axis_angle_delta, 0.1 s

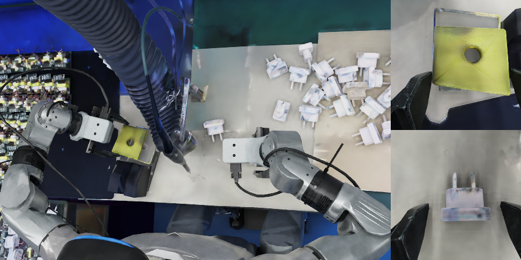R 202 -77 18, -3 40 -91, 100 3 -2, 67. L 232 234 56, -19 -52 -83, -97 22 8, 69. Camera 153 -200 860, 12 30 -95, 4 -95 -29

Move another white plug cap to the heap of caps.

right position: 0.0 0.2 -0.8; rotation: -0.42 -0.35 0.84 0.1; gripper: 6.3
left position: -0.5 -1.2 -1.1; rotation: 0.89 0.35 -0.30 1.1; gripper: 6.5
